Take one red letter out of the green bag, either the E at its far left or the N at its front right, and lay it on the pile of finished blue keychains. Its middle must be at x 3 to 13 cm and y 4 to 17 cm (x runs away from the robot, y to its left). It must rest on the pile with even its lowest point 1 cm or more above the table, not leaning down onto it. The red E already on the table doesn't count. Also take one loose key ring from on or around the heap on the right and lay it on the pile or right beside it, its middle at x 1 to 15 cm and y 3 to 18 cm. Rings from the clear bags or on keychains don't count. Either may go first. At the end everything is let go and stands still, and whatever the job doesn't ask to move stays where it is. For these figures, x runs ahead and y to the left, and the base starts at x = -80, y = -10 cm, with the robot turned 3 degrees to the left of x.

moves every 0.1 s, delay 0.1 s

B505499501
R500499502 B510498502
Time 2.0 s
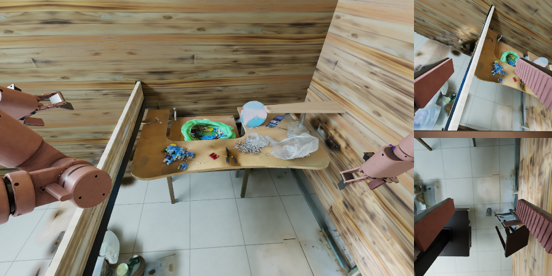C538 R610622345501596527600499499081e646589305 L397571371501561579588462528081e431572317 E500537

R499499502 B515498504
R499499502 B518497504
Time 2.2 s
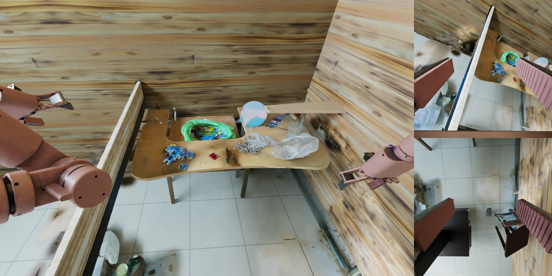C538 R610622345501596527600499499081e646589305 L397571371501561579588463528081e431571317 E500537

R500499502 B519496504
B519496505
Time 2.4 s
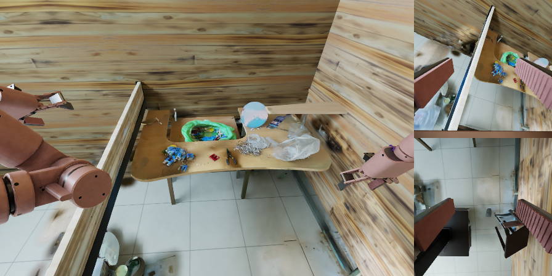C538 R610622345501596526600499499081e646589305 L397571371501561579588463528081e431571317 E500537

B520496505
B520496505
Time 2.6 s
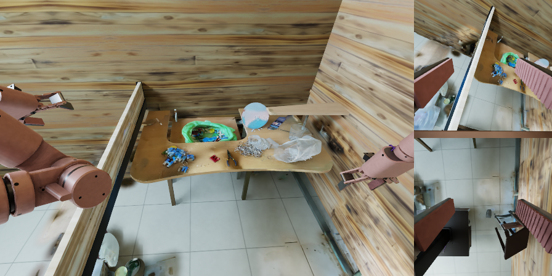C538 R610622345501596526600499499081e646589305 L397571371501561579588463528081e431571317 E500537

B520496505
B520496505
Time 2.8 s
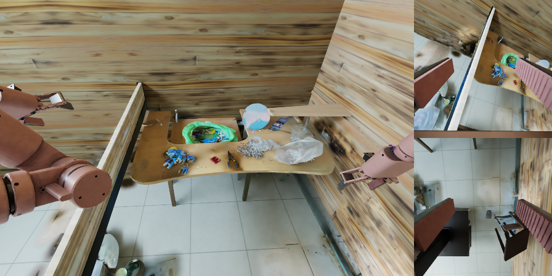C538 R610622345501596526600499499081e646589305 L397571371501561579588463528081e431571317 E500537

B519496505
B519496505
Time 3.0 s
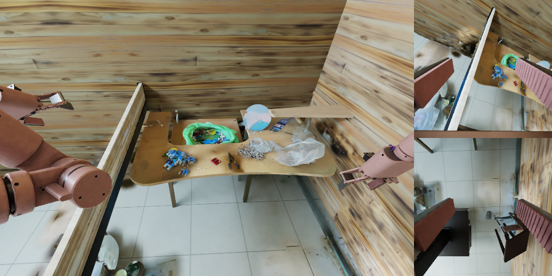C538 R610622345501596526600499499081e646589305 L397571371501561579588463528081e431571317 E500537

B519496505
B519495505
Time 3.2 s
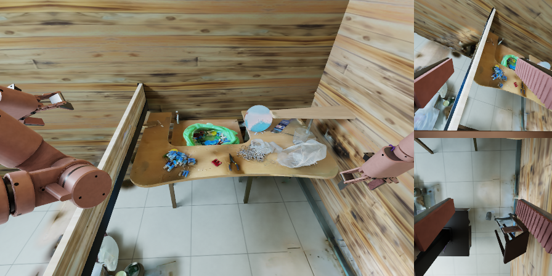C538 R610622345501596526600499499081e646589305 L397571371501561579588463528081e431571317 E500537

B520495505
B520495505
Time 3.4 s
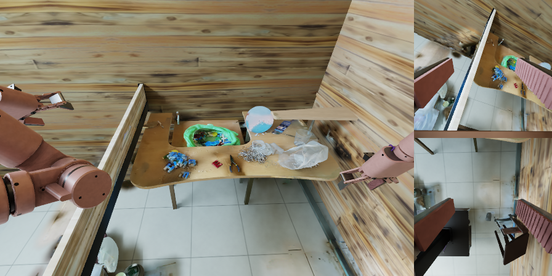C538 R610622345501596526600499499081e646589305 L397571371501561579588463528081e431571317 E500537

B520496504
B520496505
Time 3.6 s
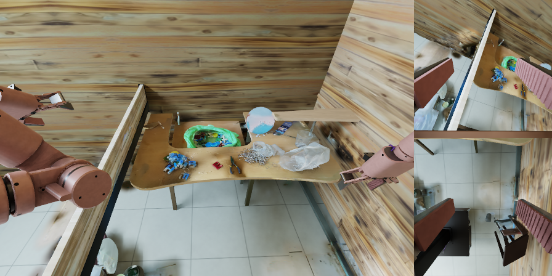C538 R610622345501596526600499499081e646589305 L397571371501561579588463528081e431571317 E500537

B519496505
B519496505
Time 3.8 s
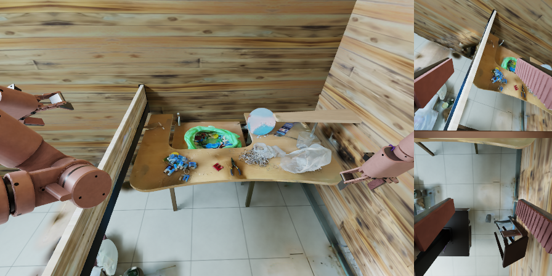C538 R610622345501596526600499499081e646589305 L397571371501561579588463528081e431571317 E500537

B519496505
B519496505
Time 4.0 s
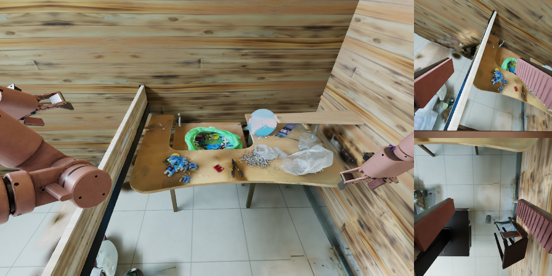C538 R610622345501596526600499499081e646589305 L397571371501561579588463528081e431571317 E500537

B520496505
B520495505
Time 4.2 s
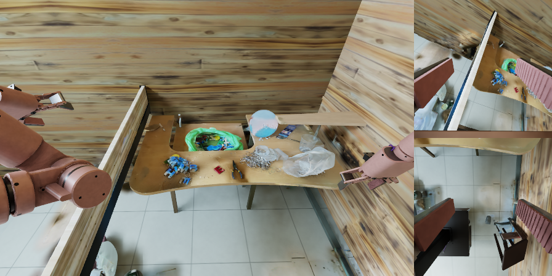C538 R610622345501596526600499499081e646589305 L397571371501561579588463528081e431571317 E500537

B520495505
B520495505
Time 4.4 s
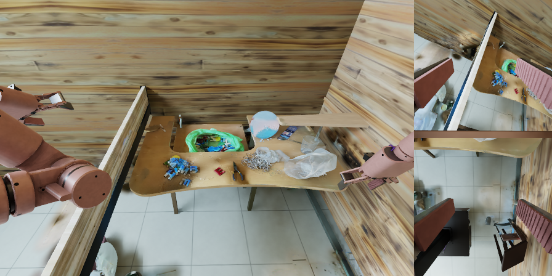C538 R610622345501596526600499499081e646589305 L397571371501561579588463528081e431571317 E500537

B519496505
B519496505
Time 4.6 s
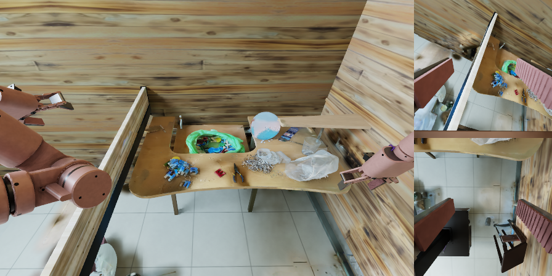C538 R610622345501596526600499499081e646589305 L397571371501561579588463528081e431571317 E500537

B519496504
B519496505
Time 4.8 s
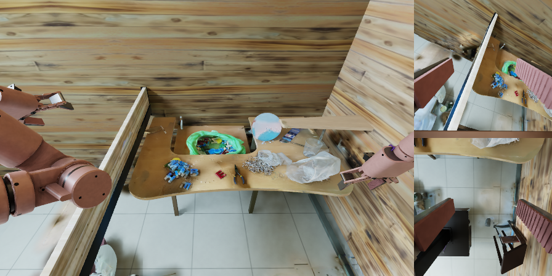C538 R610622345501596526600499499081e646589305 L397571371501561579588463528081e431571317 E500537

B519495505
B520495505
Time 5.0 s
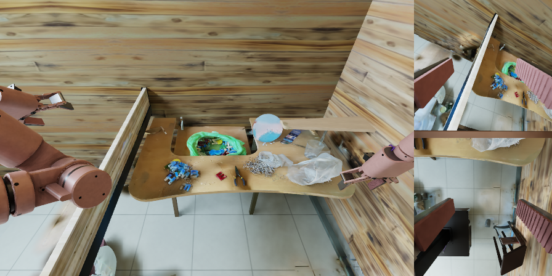C538 R610622345501596526600499499081e646589305 L397571371501561579588463528081e431571317 E500537

B520495505
B520496505
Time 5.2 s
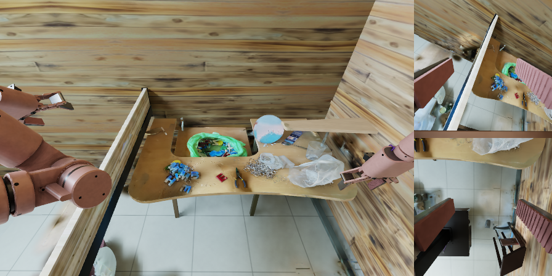C538 R610622345501596526600499499081e646589305 L397571371501561579588463528081e431571317 E500537

B520496505
B519496505
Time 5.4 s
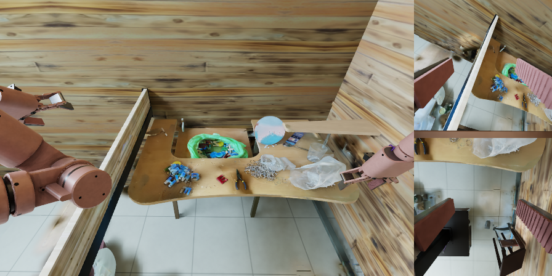C538 R610622345501596526600499499081e646589305 L397571371501561579588463528081e431571317 E500537

B519496505
B519496505
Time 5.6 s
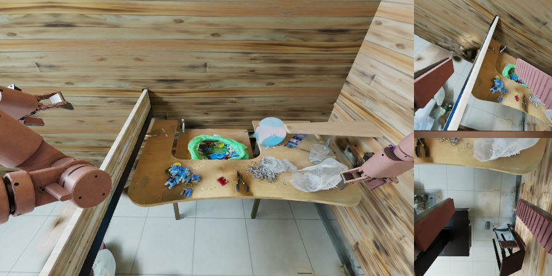C538 R610622345501596526600499499081e646589305 L397571371501561579588463528081e431571317 E500537

B519496505
B519495505
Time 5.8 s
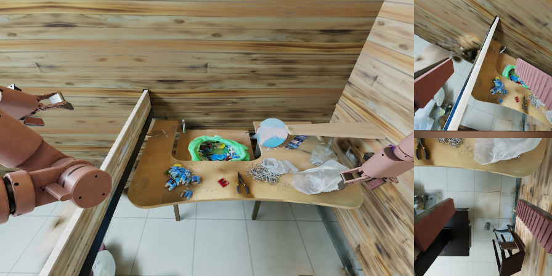C538 R610622345501596526600499499081e646589305 L397571371501561579588463528081e431571317 E500537

B519495505
B519495505
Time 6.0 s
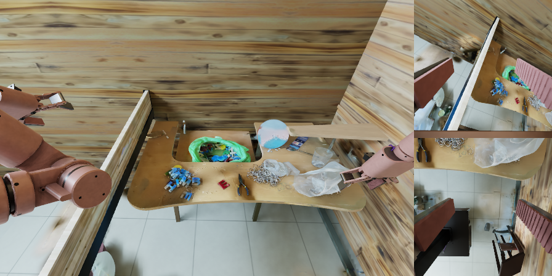C538 R610622345501596526600499499081e646589305 L397571371501561579588463528081e431571317 E500537

B520496504
B520496504
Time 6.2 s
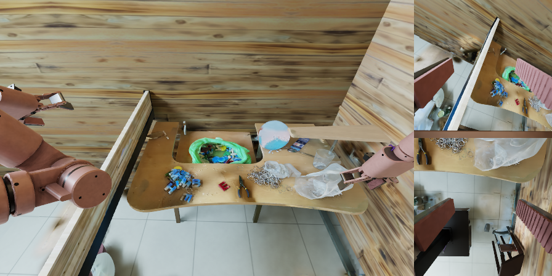C538 R610622345501596526600499499081e646589305 L397571371501561579588463528081e431571317 E500537

B520496505
B520496505
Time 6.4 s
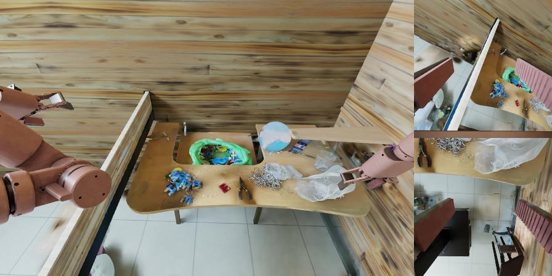C538 R610622345501596526600499499081e646589305 L397571371501561579588463528081e431571317 E500537

B519496505
B519495505
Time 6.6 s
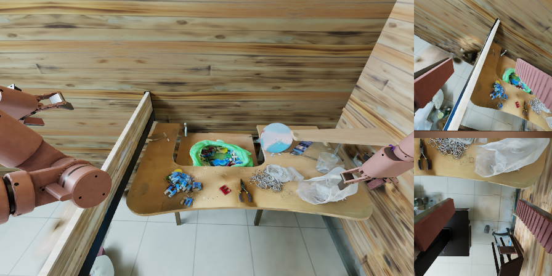C538 R610622345501596526600499499081e646589305 L397571371501561579588463528081e431571317 E500537

B519495505
B519495505
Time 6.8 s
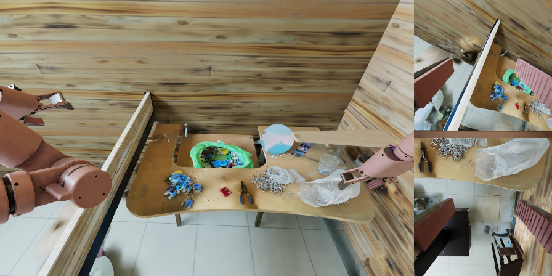C538 R610622345501596526600499499081e646589305 L397571371501561579588463528081e431571317 E500537

B519496505
B519496505
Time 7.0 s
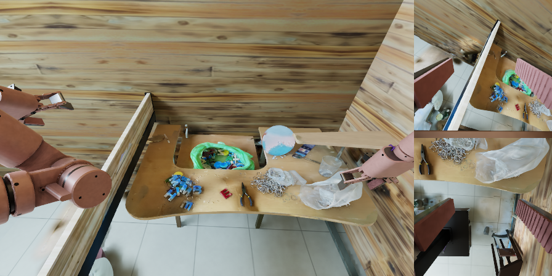C538 R610622345501596526600499499081e646589305 L397571371501561579588463528081e431571317 E500537

B519496505
B520496505
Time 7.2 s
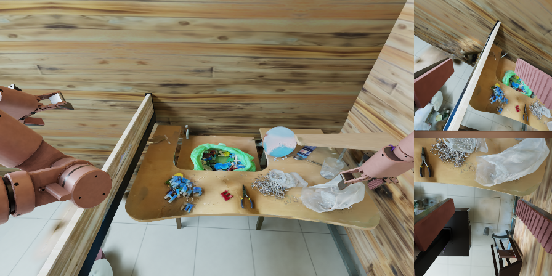C538 R610622345501596526600499499081e646589305 L397571371501561579588463528081e431571317 E500537

B520495505
B520495505
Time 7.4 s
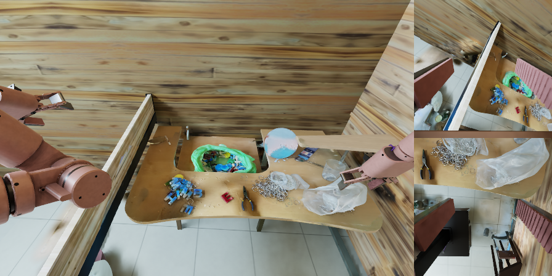C538 R610622345501596526600499499081e646589305 L397571371501561579588463528081e431571317 E500537

B519495505
B519496505
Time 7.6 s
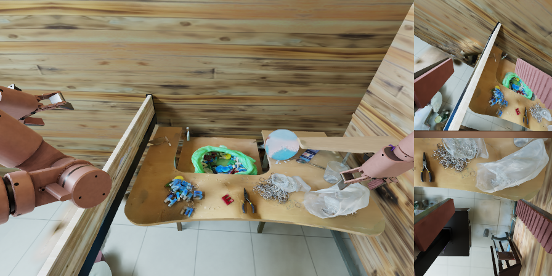C538 R610622345501596526600499499081e646589305 L397571371501561579588463528081e431571317 E500537

B519496505
B519496505
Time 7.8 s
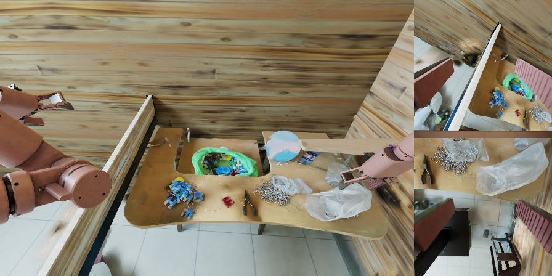C538 R610622345501596526600499499081e646589305 L397571371501561579588463528081e431571317 E500537

B519496505
B519496504
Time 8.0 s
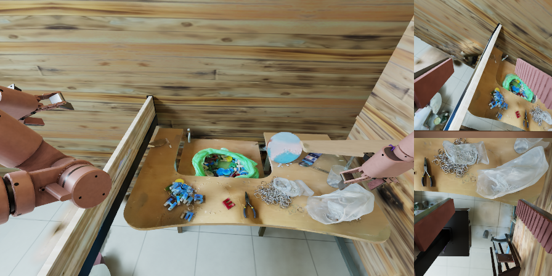C538 R610622345501596526600499499081e646589305 L397571371501561579588463528081e431571317 E500537

B519496504
B520495505
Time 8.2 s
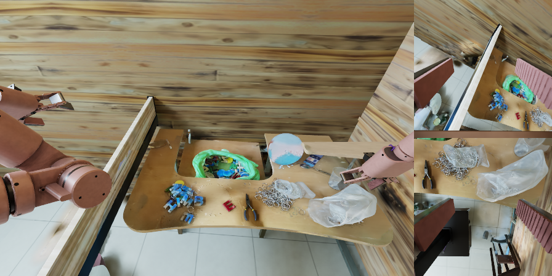C538 R610622345501596526600499499081e646589305 L397571371501561579588463528081e431571317 E500537

B520495505
B520495505
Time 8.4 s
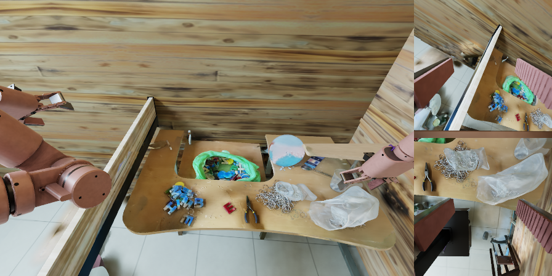C538 R610622345501596526600499499081e646589305 L397571371501561579588463528081e431571317 E500537

B519495505
B519496505
